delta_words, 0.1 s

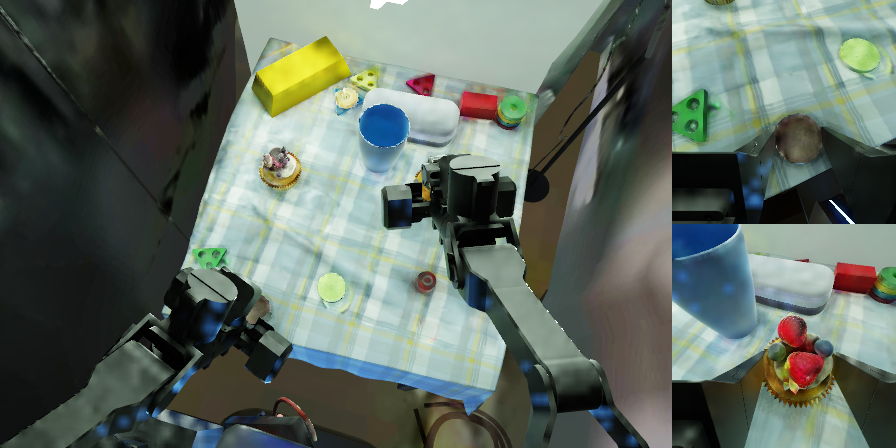R 154 708 327, -7 65 75, 100 0 9, 52. L -123 738 139, 34 82 47, 81 0 -59, 38. Camera 753, 0 94 34, 100 0 0

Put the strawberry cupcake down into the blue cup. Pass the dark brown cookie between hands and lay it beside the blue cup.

R left 1 up 9 tipaway 0 close 14 L left 1 up 5 tipaway 0 close 9
